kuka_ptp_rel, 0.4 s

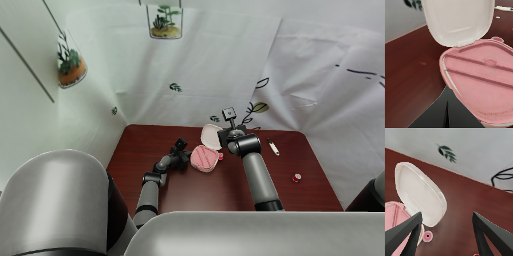R joints 17 0 -17 -121 -26 56 -11, 560 -92 146, 76 9 -65, 24 -96 15, 63. L joints 10 -1 8 -73 -22 -17 -55, 542 65 22, 56 -75 -35, -80 -59 -1, 0. Torso joints 699. Base. Camera 64 58 697, 69 0 -72, 0 -100 0

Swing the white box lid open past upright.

R: PTP_REL {A1 -0.29, A2 -0.61, A3 0.05, A4 0.49, A5 0.00, A6 2.06, A7 -0.19}
R: GRIP(22.6)
L: PTP_REL {A1 1.15, A2 0.24, A3 0.13, A4 -2.58, A5 0.25, A6 0.69, A7 -0.67}
